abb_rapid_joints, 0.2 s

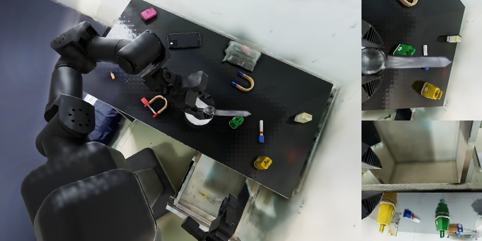R joints 53 -48 -17 -153 53 7 36, 323 -200 40, 72 38 -58, 50 29 82, 35. L joints -34 67 -18 -136 105 62 24, 412 126 145, 52 -57 -64, -69 -72 9, 43. Camera 228 19 808, 11 19 -98, 87 -49 0
T_ROB_R: MoveAbsJ [53.3,-48.1,-16.7,-152.6,52.9,6.6,35.5], vmax, fine, tool0;
T_ROB_R: g_MoveTo 34.6;
T_ROB_L: MoveAbsJ [-34.4,66.6,-18.1,-135.6,105.5,61.6,23.9], vmax, fine, tool0;
T_ROB_L: g_MoveTo 42.9;

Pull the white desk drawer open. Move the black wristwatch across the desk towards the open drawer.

T_ROB_R: MoveAbsJ [34.3,-54.8,-4.2,-149.0,46.7,12.1,47.1], vmax, fine, tool0;
T_ROB_R: g_MoveTo 40.0;
T_ROB_L: MoveAbsJ [-48.2,53.5,-31.3,-130.3,110.0,70.1,33.5], vmax, fine, tool0;
T_ROB_L: g_MoveTo 0.0;
